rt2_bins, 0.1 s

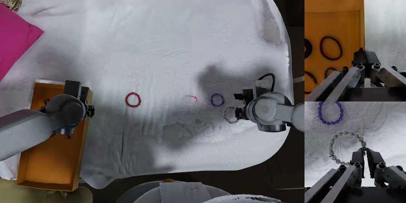R 382 -257 59, 21 -1 -98, 2 -100 1, 10. L 405 301 59, 31 -1 -95, -12 -99 -3, 3. Camera 100 64 1099, 31 0 -95, 0 -100 0

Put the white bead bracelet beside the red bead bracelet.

0 134 148 128 128 128 127 255 128 128 128 128 128 128 255
